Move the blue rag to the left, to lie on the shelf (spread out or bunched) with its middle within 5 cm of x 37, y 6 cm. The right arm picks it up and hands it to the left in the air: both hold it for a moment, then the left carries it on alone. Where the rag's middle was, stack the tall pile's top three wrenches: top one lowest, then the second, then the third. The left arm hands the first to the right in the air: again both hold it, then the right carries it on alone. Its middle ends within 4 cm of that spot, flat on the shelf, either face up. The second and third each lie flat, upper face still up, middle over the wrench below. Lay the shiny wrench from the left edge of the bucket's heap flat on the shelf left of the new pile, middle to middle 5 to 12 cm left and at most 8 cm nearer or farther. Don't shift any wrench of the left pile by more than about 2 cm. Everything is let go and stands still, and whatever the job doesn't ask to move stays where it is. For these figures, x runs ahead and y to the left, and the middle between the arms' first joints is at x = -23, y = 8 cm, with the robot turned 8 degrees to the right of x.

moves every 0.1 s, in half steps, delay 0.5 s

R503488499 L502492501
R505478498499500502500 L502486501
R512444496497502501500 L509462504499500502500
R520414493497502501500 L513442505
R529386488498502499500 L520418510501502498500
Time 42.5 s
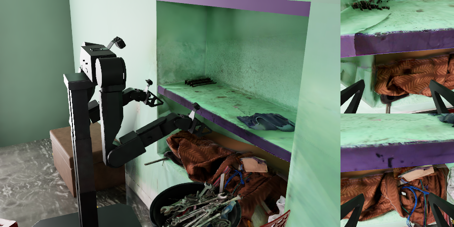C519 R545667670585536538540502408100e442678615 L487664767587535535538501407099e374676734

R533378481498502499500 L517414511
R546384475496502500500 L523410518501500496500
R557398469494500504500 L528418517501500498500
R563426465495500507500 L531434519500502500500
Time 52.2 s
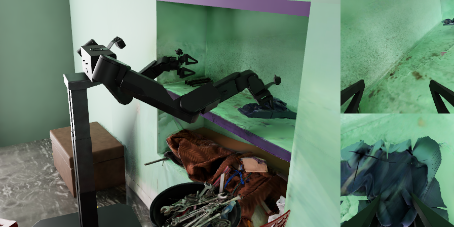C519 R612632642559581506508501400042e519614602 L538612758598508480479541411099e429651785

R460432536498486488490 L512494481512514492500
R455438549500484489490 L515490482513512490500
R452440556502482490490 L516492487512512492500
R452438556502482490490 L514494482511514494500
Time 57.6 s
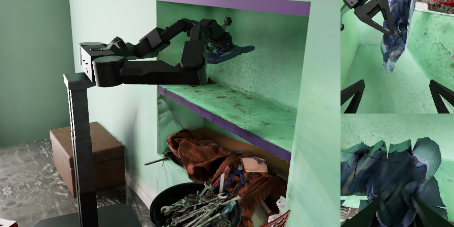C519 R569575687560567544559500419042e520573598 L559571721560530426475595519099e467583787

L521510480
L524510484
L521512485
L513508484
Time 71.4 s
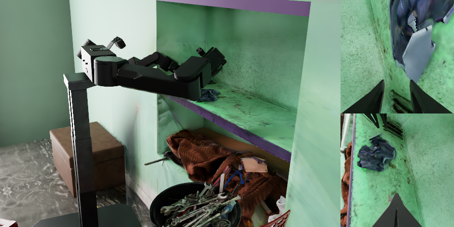C519 R555601691516550585572435525000e514581583 L533632768585552493448585496038e428627802

L497498514469474496500
L496500511470476499500
L498494510471476497500
L499494514469474496500
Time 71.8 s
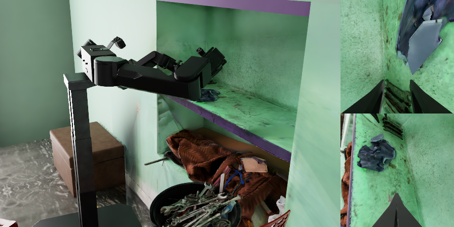C519 R555601691516550585572435525000e514581583 L531628772587550500452584473038e425633800

L497498512469476496500
L498498510471476497500
L497498514471476497500
L499498514469476496500
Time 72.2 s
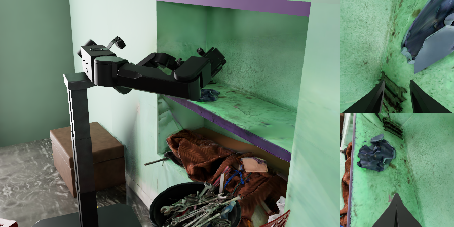C519 R555601691516550585572435525000e514581583 L531626775587548508462577449038e426639796

L496502520469476496500
L498504523469476496500
L499508530468474498500
L499506530468476498500
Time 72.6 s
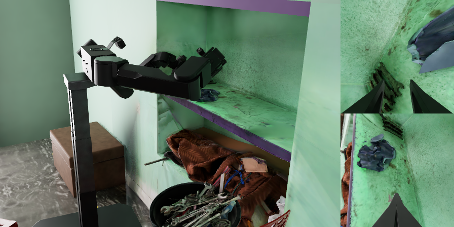C519 R555601691516550585572435525000e514581583 L531625779586548516476566428038e428645791

L499506530470476499500
L501504530471474497500
L501504530471474497496
L501502530471474497500e514500491
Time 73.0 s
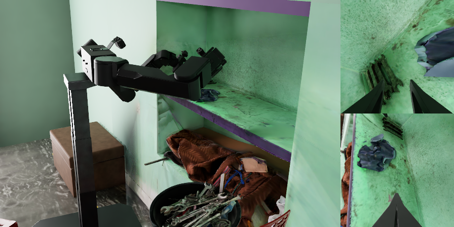C519 R555601691516550585572435525000e514581583 L531623784584549522493550414038e431649786

L504500540474472496500e515492500
L505504543477474499500
L508520555477474504500
L515532560477476504500
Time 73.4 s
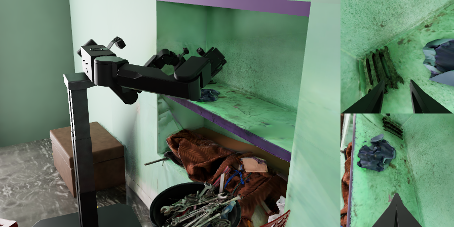C519 R555601691516550585572435525000e514581583 L531624790580553527511531406038e434652781

L509528549484482502500
L508532546488486504500
L509534542490488505500e499488514
L508536544490488505500e498486516
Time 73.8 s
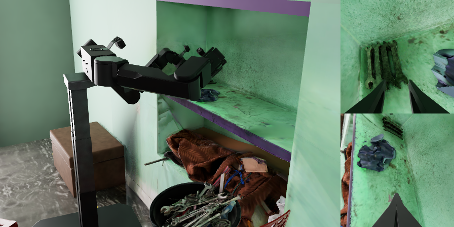C519 R555601691516550585572435525000e514581583 L532625798575558532530513405035e437651780

L503530536494492504500
L501526530495494502500
L501520524497496503500
L500516522497496503500
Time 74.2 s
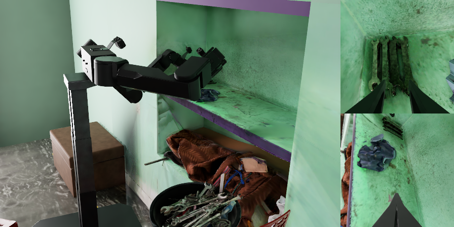C519 R555601691516550585572435525000e514581583 L534630808570562535541504409035e440650779

L499512519
L496512520498496499500
L497512518
L496514516e490494515
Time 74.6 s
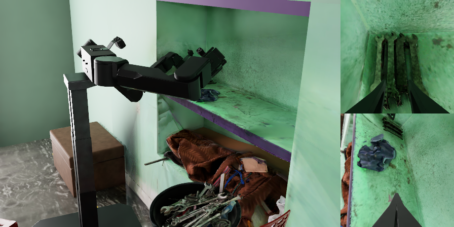C519 R555601691516550585572435525000e514581583 L536636813567565536546502411035e440649780

L494516515e488494515
L492512514
L493510508
L494506504
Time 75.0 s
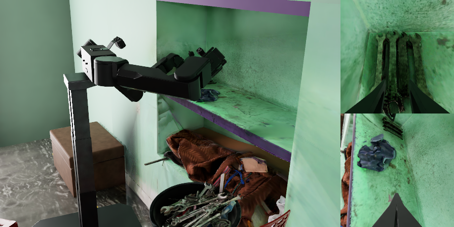C519 R555601691516550585572435525000e514581583 L537638815566566536547501412035e440648780

L496506505
L496504505
L494506504
L494504504
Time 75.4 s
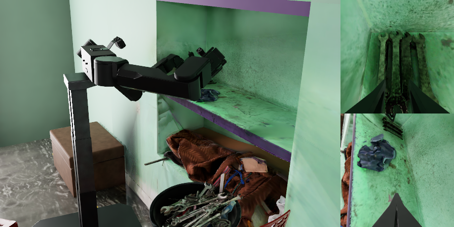C519 R555601691516550585572435525000e514581583 L537639817566566536548501412035e439648782

L497504503
hold
L498504499
hold
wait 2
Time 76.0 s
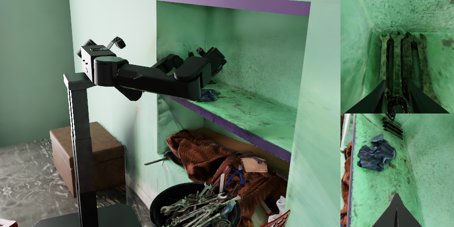C519 R555601691516550585572435525000e514581583 L537639817566566537548501412035e439648782

hold
R500500500500500500540 L501504498
R502500501500500500540 L501508498
R502500501500500500535 L501514498
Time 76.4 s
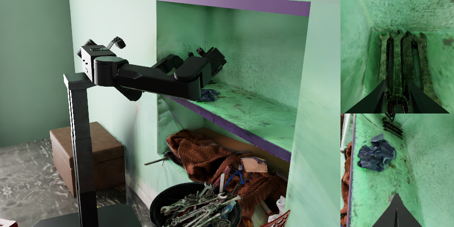C519 R555601691516550585572435525000e514581583 L537640817566566536548501412035e439648782

R502500501500500500514 L501518496
L502518494
L502518494
L502518494
L502516494
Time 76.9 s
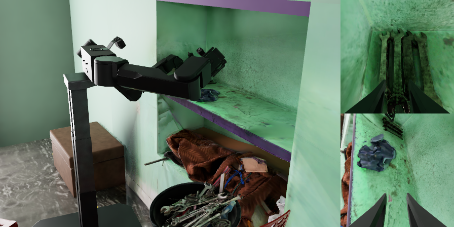C519 R555601691516550585572435525036e514581583 L537641817566566536548501412035e438648782

L502514494
L504510495
L504508495
L504506495
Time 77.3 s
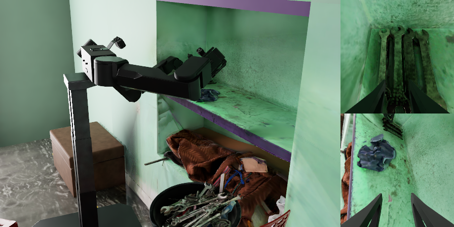C519 R555601691516550585572435525044e514581583 L536643817566565537548501412035e438649782

L504506495
L504504495
L504504495
L504502495
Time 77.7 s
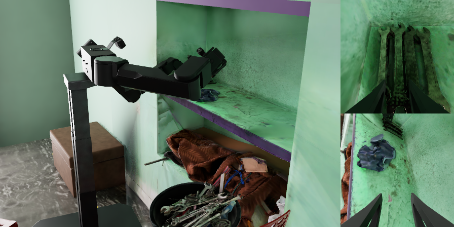C519 R555601691516550585572435525044e514581583 L536645818566565537548501412035e437650781

L502502494
hold
hold
hold
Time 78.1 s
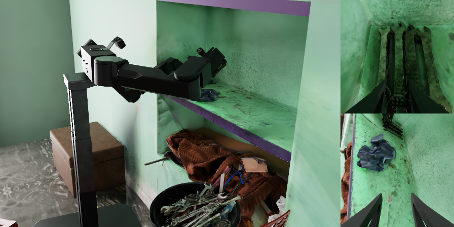C519 R555601691516550585572435525044e514581583 L536645818566566537548501412035e437650781

L501500498499500502465
L500500500499500502465
L502498501500500500481
L502498501500500500480
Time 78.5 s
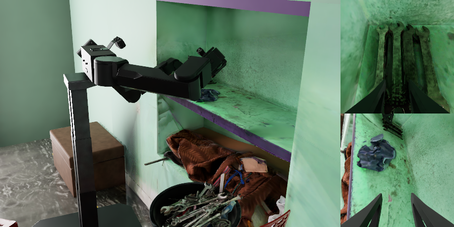C519 R555601691516550585572435525044e514581583 L537645817566566536548500412035e437650781

L502498501500500500480
L502496501
L504496501501500498490
L503486503502500494490
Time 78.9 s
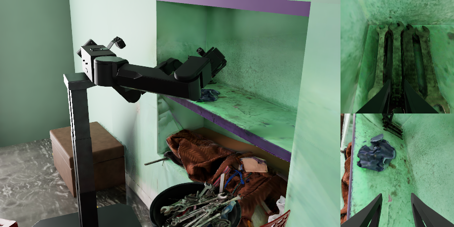C519 R555601691516550585572435525044e514581583 L537645817566566536548500412020e437650781

L501474503503500493490
L497452497506500490490
L494432489510502487490
L490418470512508485490
L485420457514512486490
L484436464513510490490
L483448457512512492490
L483450446511516494490
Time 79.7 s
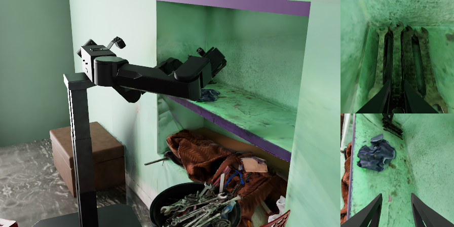C519 R555601691516550585572435525044e514581583 L537643816567564537547500412020e437650781

L484450442511518494490
L491448441514522491490e486492518
L493452435516526491490e484488524
L489466461515516495490
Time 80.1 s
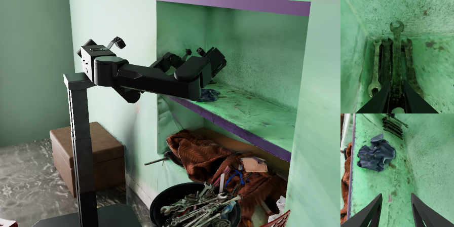C519 R555601691516550585572435525044e514581583 L535632809573558536542503409020e437650781

L497472464514520492490
L505474455517530494490
L506474446519532495490
L508472447518532492490
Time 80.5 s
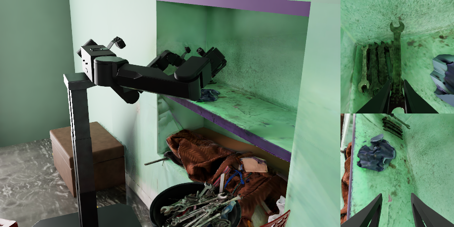C519 R555601691516550585572435525044e514581583 L534626796579555528529508405020e436651781

L509468445518532492490
L510464448519532490490e502468529
L512460449519532490490e505464530
L508466454520532493490
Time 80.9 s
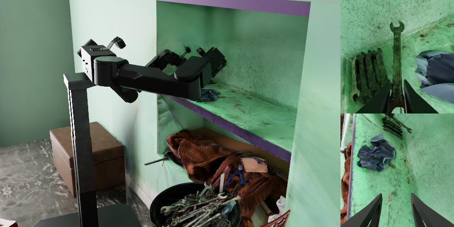C519 R555601691516550585572435525044e514581583 L536624786584551518511517402020e434649784

L512466449516532491490
L513472451517530494490
L514476454517532496490
L516474455516532493490
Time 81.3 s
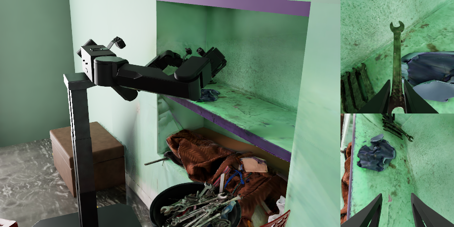C519 R555601691516550585572435525044e514581583 L539622773588548502487528405020e435646786

L516474459516530493490
L513478456517530496490
L515476452515530495490
L516474448513532494490
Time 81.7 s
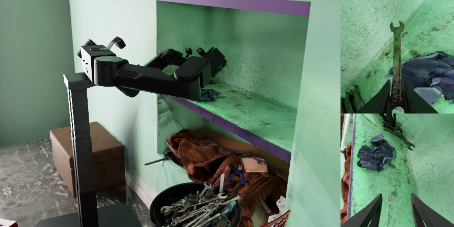C519 R555601691516550585572435525044e514581583 L541618760588545486465540415020e438641789

R499504508 L518474443513532494490
R498506516 L519474441515532495490
R497516535 L520474443515532495490
R496524543 L520474450513528494490
